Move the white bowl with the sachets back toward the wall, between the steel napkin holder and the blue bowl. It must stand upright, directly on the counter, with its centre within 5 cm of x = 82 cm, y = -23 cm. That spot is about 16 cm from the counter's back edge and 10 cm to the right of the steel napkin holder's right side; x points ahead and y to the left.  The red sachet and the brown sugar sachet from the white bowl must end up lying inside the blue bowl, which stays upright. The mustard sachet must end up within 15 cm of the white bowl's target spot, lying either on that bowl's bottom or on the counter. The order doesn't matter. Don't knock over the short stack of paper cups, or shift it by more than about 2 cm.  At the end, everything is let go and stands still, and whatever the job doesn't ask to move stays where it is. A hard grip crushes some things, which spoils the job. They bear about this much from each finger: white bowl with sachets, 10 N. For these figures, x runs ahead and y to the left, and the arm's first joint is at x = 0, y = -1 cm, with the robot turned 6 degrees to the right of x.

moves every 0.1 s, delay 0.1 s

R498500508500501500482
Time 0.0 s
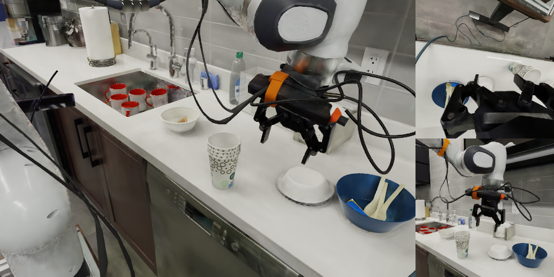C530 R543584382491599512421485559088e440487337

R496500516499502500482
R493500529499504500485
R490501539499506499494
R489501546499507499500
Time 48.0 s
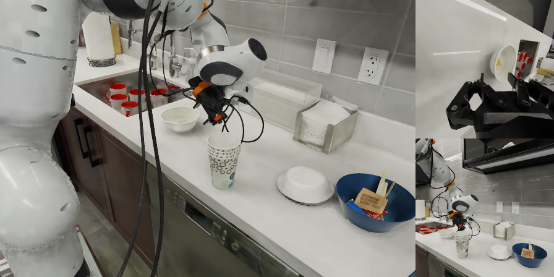C530 R497614489456577547448436556064e465502377

R491507505501500501500
R491507505
R491508505
R493507504
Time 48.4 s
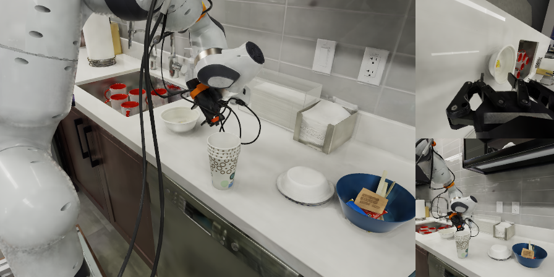C530 R495615490456576548448435555064e466502377

R494505503
R496503502
R497502502
R497502501
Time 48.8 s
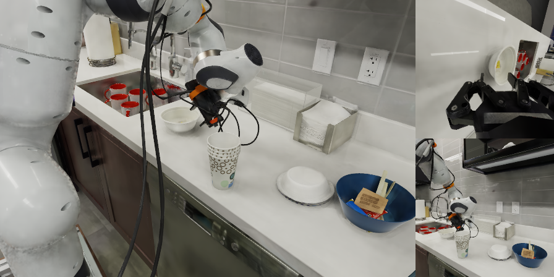C530 R495616490456576548448435555064e466503378

R497502501
R497502501
R498502501
hold
hold
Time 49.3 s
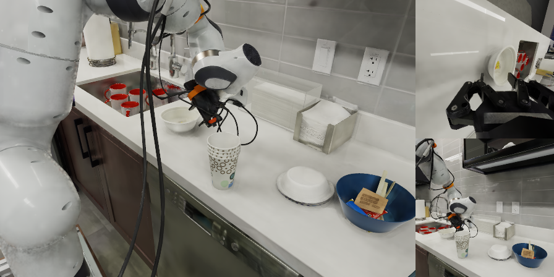C530 R494617491456576548448435555064e465503378

R502500499
hold
hold
hold
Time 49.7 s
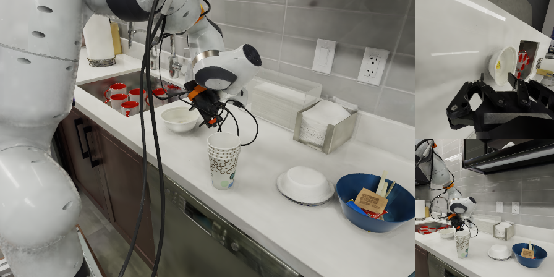C530 R494617491456576548448435556064e465503378

hold
hold
R495505504500500501468
R491511507500500501468
R488518511500500501472
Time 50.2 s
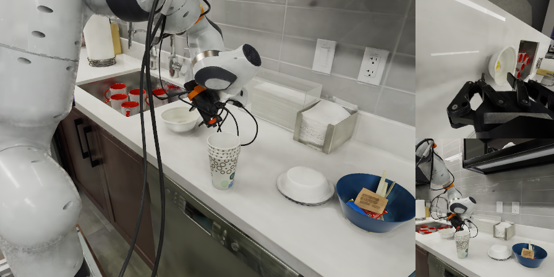C530 R493617491455576548449435556051e465503379

R488521513500500500481
R490520513500500500490
R492516513
R495512512
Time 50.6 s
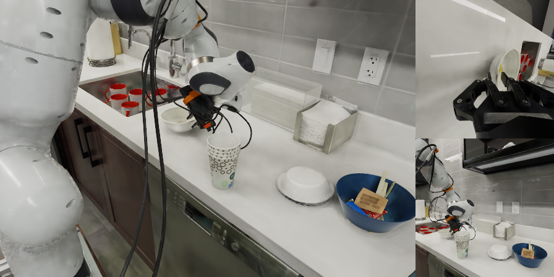C530 R489623493455576547449435557032e466505382

R497509512
R498507512
R498507512
R499505511
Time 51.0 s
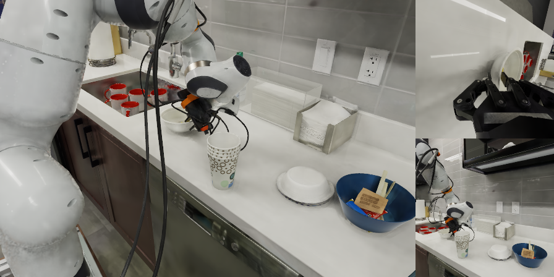C530 R488626495455576547449435557032e466506384

R499505510
R499504510
R499503509
R499503509
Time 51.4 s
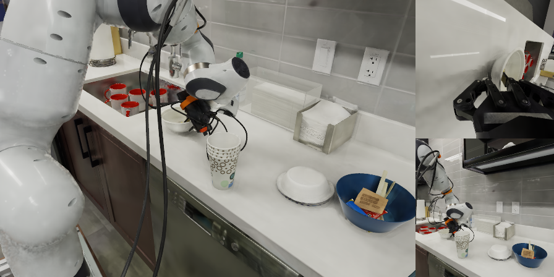C530 R487627495455576547449435557032e467507384

R499502509
R500502509
R500501508
R501501507
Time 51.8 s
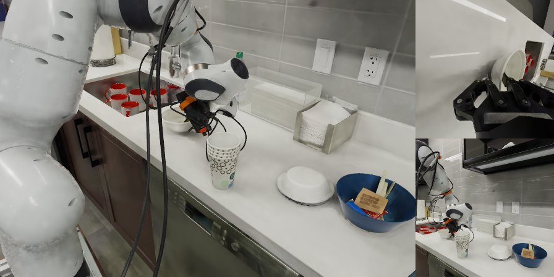C530 R487628496455576547449435557032e467508385

R501500507
R501500507
R501500506
R501500504
R501500502
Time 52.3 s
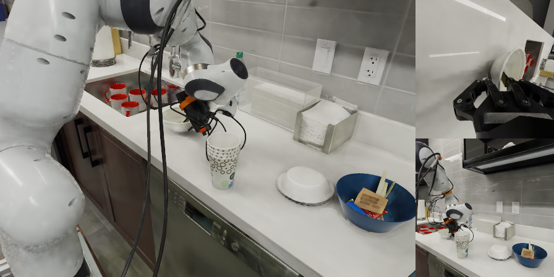C530 R486628498455576547449435556032e467508386

hold
hold
hold
hold
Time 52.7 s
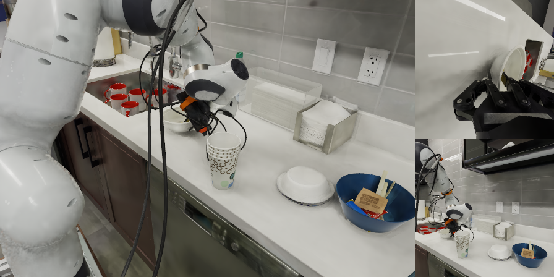C530 R487628498455576548449435556032e468509386

hold
hold
R499499499500499500480
R500499499500499500480
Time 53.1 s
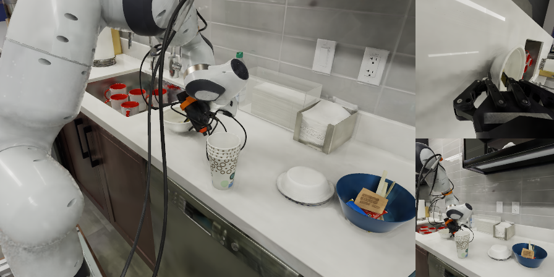C530 R487628498455576548449435556029e468509386

R500499498500500500484
R500499498500500500493
hold
hold
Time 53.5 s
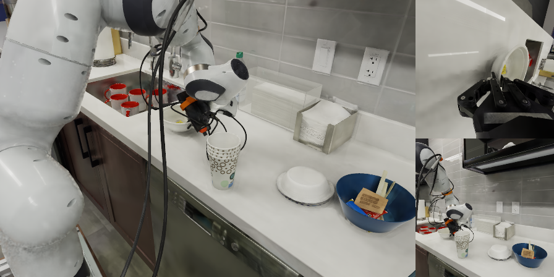C530 R487628498455576548449435556012e468508385

R500490499
R499481499
R500467498
R500455496
R502450493
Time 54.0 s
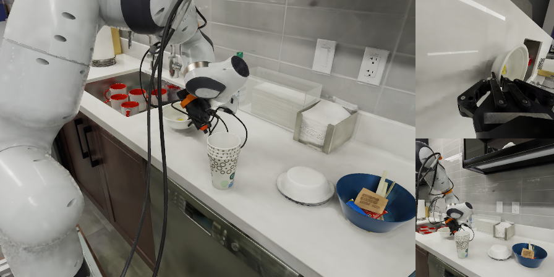C530 R488623499456575549448434554012e467507384

R504451489
R505461486496500500500
R504470485496499500500
R502481485495499500500
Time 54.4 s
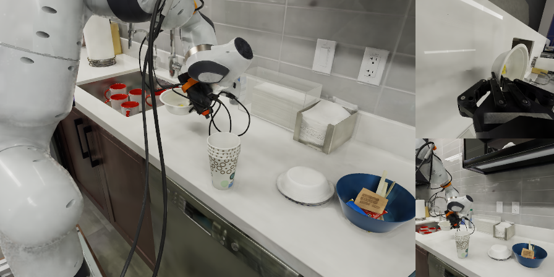C530 R489610499456574551448433553012e464503380

R501487486495500500500
R500493487495500500500
R499496488495500500500
R498498489495500500500
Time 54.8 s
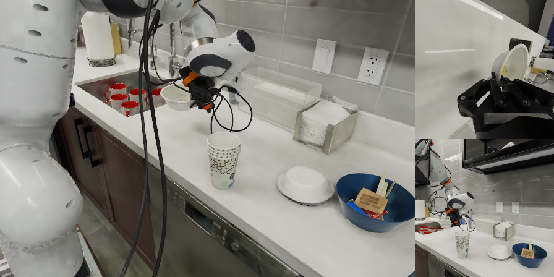C530 R490607499456574551448433553012e463501378

R498498489495500501500
R498498489496500500500
R498498489496499500500
R498498490496500500500
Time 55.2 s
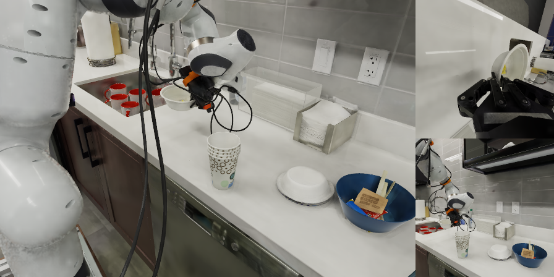C530 R490607498455575549448433554012e463501378

R498498493
R498499496
R498500498
hold
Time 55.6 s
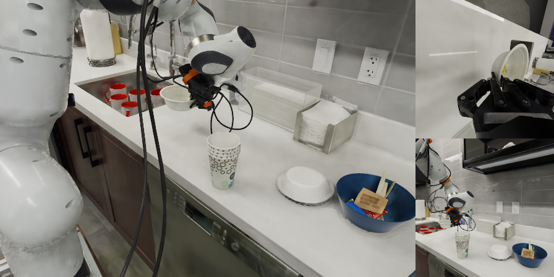C530 R490606496455576548449435556012e462500377

hold
hold
R501501502
R501500502
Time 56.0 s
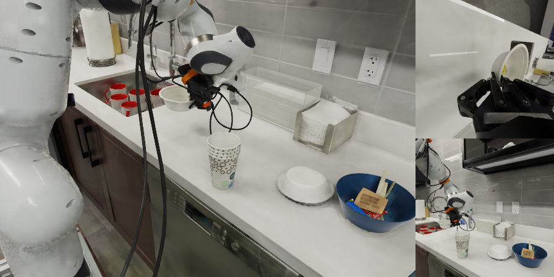C530 R489607495455576547449435556012e462500377

R501500502
R501500502
R501500502
R501500502
R510500501
R519499500501502500500
R532497498501503500500
R542496498501504500500
R547496498501505501500
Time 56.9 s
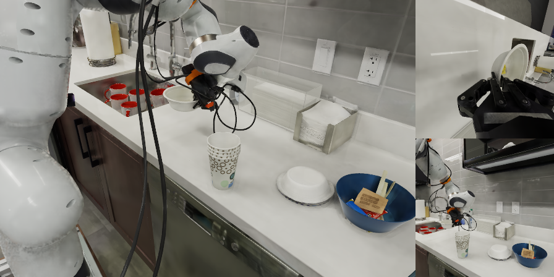C530 R496606494458576549450436558012e463500376

R550497498500505501500
R550499498500505502500
R550500498500506502500
R549501496500506502500
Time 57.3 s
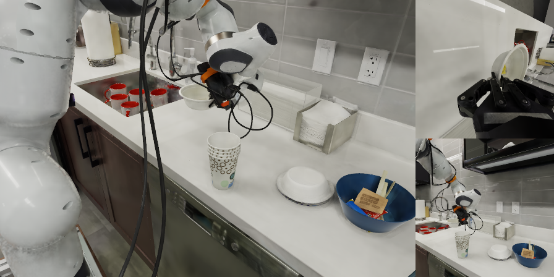C530 R510603491462577552453436561012e466501376

R548501494500507502500
R547501491500508502500
R547501488500508502500
R545501485501509502500
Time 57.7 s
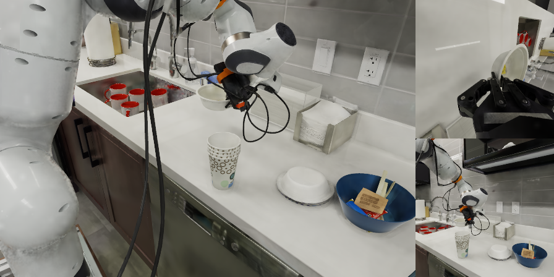C530 R524603487467577555459436565012e469503375

R544501483501510502500
R542501480501511503500
R541501479501512503500
R539500477502513502500
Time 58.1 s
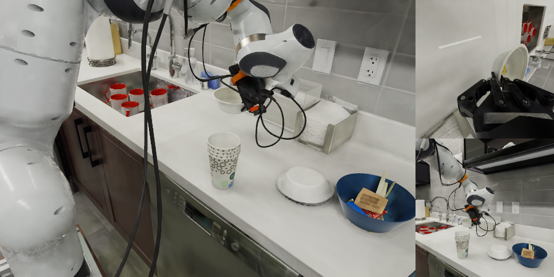C530 R537603479472578557466437570012e471503373

R537500476503514502500
R535500473503515501500
R533500470503516501500
R530500466503517501500
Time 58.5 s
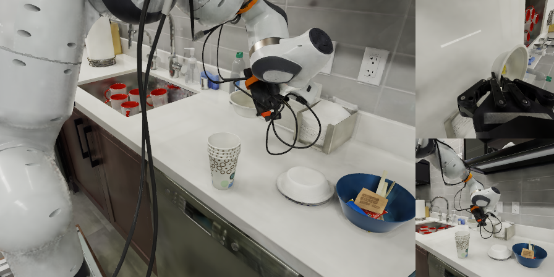C530 R549603470479577560475436573012e473502370

R528499464502517501500
R527499463502517500500
R526498463502517500500
R525499463502517500500
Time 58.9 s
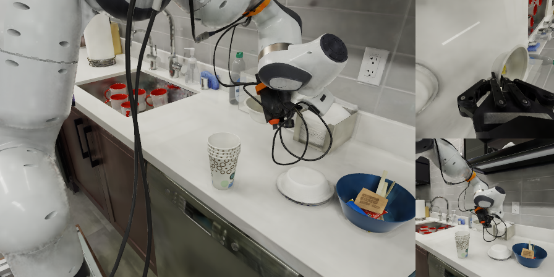C530 R558603459489577563487436576012e472501367

R526499462502517500500
R526499462502517500500
R527500462502517500500
R527500462503517500500
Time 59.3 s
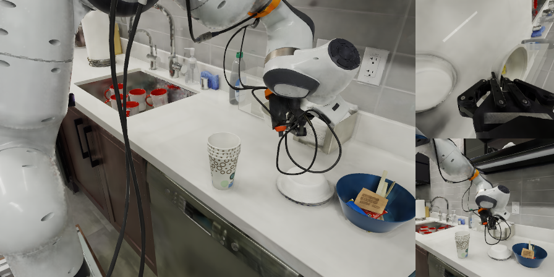C530 R567603448498577563498437577012e472500364

R527500462503517500500
R527500462502518500500
R528500462502518500500
R529500464502519500500
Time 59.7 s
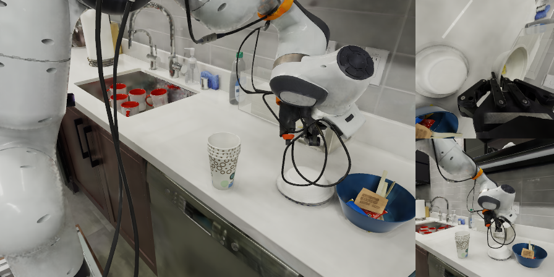C530 R576603436509577563511436576012e472499361

R530501465502520499500
R533503468502522499500
R535504471501524500500
R536505478501527500500
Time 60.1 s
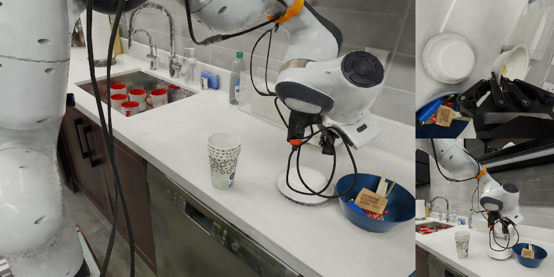C530 R586603426522577561525436572012e472499360

R537508485501528500500
R536512497501529500500
R535515507501529500500
R535517519501529500500
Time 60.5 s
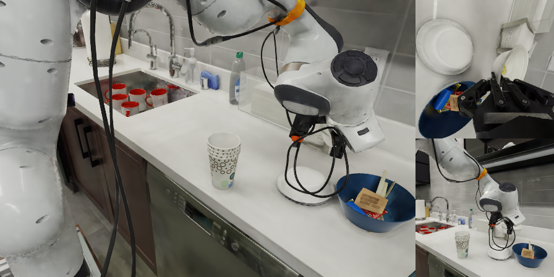C530 R595603421537577552544436563012e473500363

R536518526501529499500
R537524529501529499500
R537530528500529499500
R534539523499525499500
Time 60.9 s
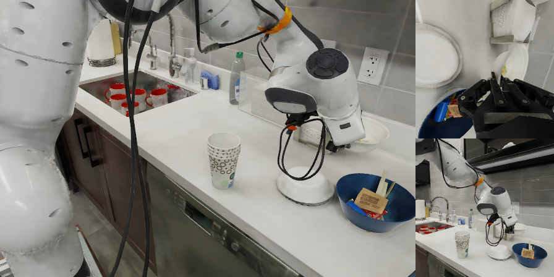C530 R602606429550576541560435547012e476506372

R530542518499520499500
R526539511499514498500
R522535505499509498500
R519530501499506498500
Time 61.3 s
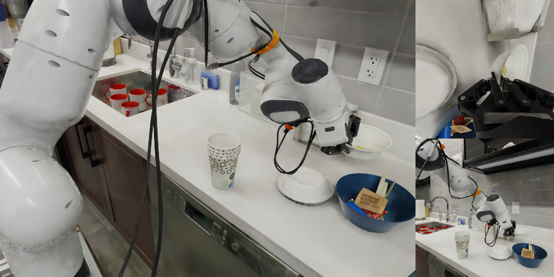C530 R606616435556576532567436537012e479514381

R515526499499505498500
R512519499500504499500
R510518499
R508517500
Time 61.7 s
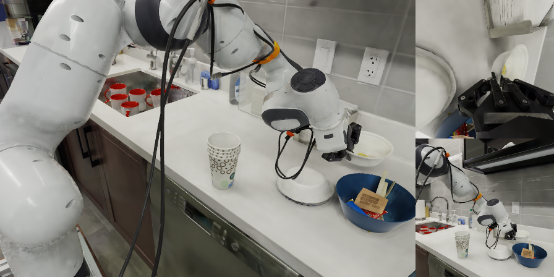C530 R608620435557577530567436536012e482518384

R507518499
R507519499
R507519499
R507518499
